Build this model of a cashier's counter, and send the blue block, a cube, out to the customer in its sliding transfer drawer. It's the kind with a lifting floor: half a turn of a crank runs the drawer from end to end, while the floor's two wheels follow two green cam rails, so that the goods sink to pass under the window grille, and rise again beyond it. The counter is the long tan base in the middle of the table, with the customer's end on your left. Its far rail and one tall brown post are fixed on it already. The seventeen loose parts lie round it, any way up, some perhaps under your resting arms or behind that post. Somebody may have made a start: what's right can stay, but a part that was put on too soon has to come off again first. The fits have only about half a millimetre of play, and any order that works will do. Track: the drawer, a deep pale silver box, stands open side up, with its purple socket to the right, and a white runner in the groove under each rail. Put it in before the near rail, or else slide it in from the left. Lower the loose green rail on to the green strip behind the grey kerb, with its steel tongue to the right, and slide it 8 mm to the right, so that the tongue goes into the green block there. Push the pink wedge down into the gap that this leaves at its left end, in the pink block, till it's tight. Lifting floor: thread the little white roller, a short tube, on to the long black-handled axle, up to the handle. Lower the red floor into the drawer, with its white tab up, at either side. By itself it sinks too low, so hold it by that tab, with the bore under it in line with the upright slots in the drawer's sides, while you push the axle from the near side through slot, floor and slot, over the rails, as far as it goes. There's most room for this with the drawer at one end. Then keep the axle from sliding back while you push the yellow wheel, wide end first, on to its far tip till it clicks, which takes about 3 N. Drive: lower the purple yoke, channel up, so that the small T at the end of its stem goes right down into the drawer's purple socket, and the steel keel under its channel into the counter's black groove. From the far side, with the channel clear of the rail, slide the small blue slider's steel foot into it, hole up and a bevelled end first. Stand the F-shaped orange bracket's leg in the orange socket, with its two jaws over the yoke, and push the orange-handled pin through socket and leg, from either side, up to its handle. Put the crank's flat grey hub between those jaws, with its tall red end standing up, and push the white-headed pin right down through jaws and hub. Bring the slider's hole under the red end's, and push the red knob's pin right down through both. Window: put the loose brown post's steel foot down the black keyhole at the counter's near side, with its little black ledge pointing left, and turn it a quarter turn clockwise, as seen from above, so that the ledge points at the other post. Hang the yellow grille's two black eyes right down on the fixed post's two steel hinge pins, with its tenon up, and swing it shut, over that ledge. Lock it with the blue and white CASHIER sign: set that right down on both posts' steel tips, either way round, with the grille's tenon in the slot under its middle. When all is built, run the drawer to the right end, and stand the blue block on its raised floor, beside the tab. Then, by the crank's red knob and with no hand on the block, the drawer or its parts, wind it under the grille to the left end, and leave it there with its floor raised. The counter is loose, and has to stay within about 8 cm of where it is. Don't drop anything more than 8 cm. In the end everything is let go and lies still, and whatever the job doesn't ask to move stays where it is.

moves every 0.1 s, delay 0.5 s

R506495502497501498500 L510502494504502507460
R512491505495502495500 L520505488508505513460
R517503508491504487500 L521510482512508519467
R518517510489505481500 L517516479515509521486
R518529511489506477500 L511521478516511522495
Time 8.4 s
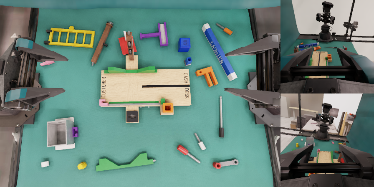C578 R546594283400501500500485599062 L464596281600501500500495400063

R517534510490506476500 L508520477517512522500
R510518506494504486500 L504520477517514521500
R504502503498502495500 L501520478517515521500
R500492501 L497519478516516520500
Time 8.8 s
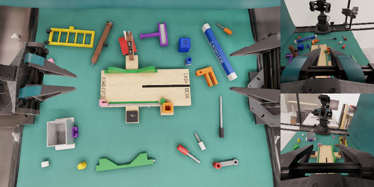C578 R551597285401514502501492600062 L469602276598521494493505400018

R499491501 L495519477515516519500
R498490500 L492519478515517519500
R498490500 L490519479515518518500
R499492500 L488519482515519518500
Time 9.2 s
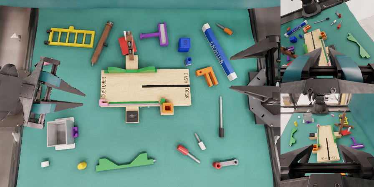C578 R556610288408539505506500600062 L471613268585550487472523407016

R499496500 L486518483515519518500
R499498499 L484516484514519518500
L482516485513519518500
L481516487513520518500
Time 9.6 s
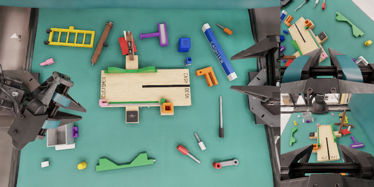C578 R556609288408539506506501600062 L467625260565574484446530422016

L480516488513520518500
L478515491512520518500
L476514492511520518500
L477508494509518515500
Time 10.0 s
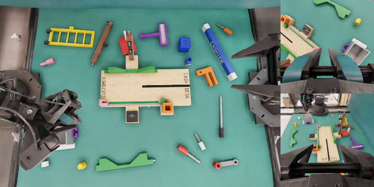C578 R556608288408538506507501600062 L460635254540591487421527445016

L479502495507516511500
L489497497503510505500
L498494498500504501500
L502494498
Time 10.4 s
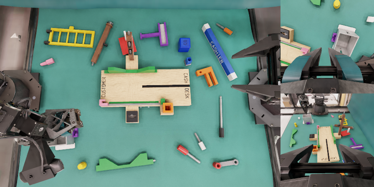C578 R555608288408538506507501600062 L450643251514599496405512471016

L503494498
L503494498
L503494499
L503494498
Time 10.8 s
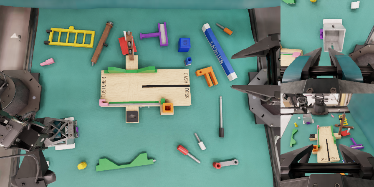C578 R555608288408538506506501600062 L443646250500600503401500490016

L502496499
L501497500
hold
hold
hold
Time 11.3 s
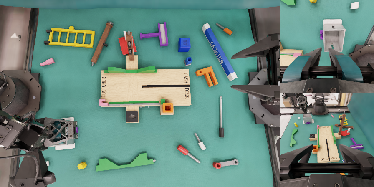C578 R555608288408538506506501600062 L443646249500600503401501490016

hold
L496516504502499503500
L492533508504499506500
L495536508503498504500
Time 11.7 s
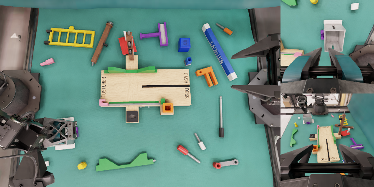C578 R555608288408538506506501600062 L443645249501600502401501490016

L499530506502498501500
L500523504
L498521503
L498517503501499501500
L499514502500499500500
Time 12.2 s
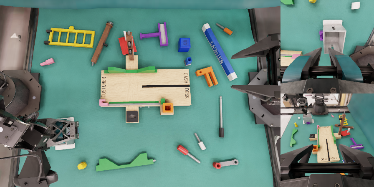C578 R555608288408538506506501600062 L443650250499600503401499490016

L499511502
L498509502500499500500
L497508503
L495507504
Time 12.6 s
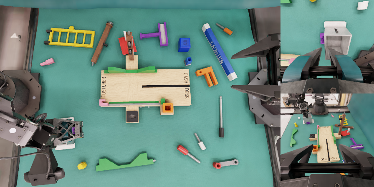C578 R555608288408538506506501600062 L444656250500600503401501489016

L495507504
L495506504
L495506504
L496505503
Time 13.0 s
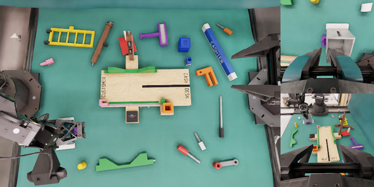C578 R555608288408538506506501600062 L445658249502600502401503488016

L498503502
L499502501
hold
hold
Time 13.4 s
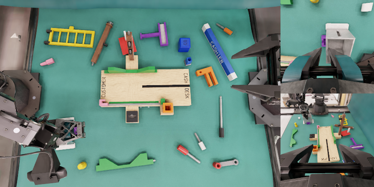C578 R555608288408538506506501600062 L445659250502600502401502488016

L500500500500500500484
L500500500500500500484
hold
hold
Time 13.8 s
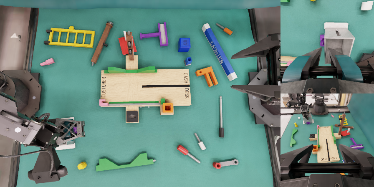C578 R555608288408538506506501600062 L444659250501600502401502488016

hold
hold
hold
hold
